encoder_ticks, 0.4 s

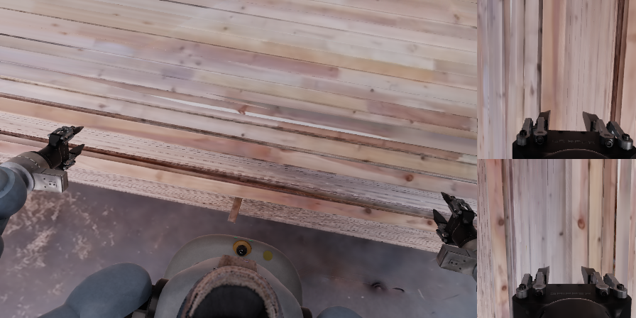R joints -17 -54 -23 129 29 7 -28, 337 -462 789, 63 -1 -77, 77 0 63, 50. L joints 21 57 22 -129 -32 -10 25, 334 464 788, 63 1 -77, -78 0 -63, 50. Camera 140 8 1628, 25 5 -97, 19 -98 0
1855,1434,1788,3516,2381,2131,1730,50,2288,2700,2294,585,1683,1938,2334,50

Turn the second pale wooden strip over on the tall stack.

1979,1442,1564,3589,2206,2117,1980,44,2170,2675,2506,514,1853,1958,2087,44
